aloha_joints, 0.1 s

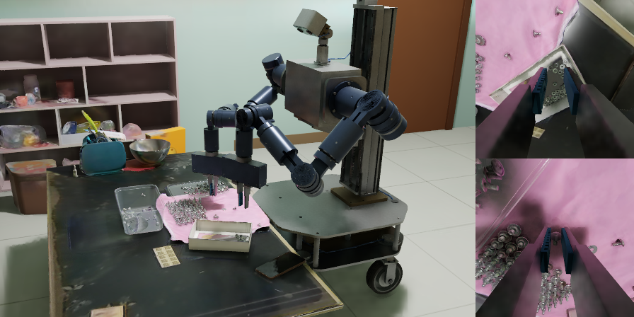R joints 155 -115 26 45 49 -96 15, 421 -63 41, -1 3 -100, -73 68 3, 12. L joints -134 -87 147 -101 -43 119 78, 405 231 120, 1 0 -100, -50 86 -1, 19. Camera 958 1674 848, -33 -88 -34, -94 35 0
[-2.341, -1.523, 2.567, -1.770, -0.757, 2.075, 1.359, 0.21, 2.712, -2.007, 0.455, 0.790, 0.858, -1.678, 0.258, 0.13]

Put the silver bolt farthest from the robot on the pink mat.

[-2.341, -1.523, 2.567, -1.770, -0.757, 2.075, 1.359, 0.20, 2.729, -2.037, 0.402, 0.759, 0.891, -1.650, 0.390, 0.00]
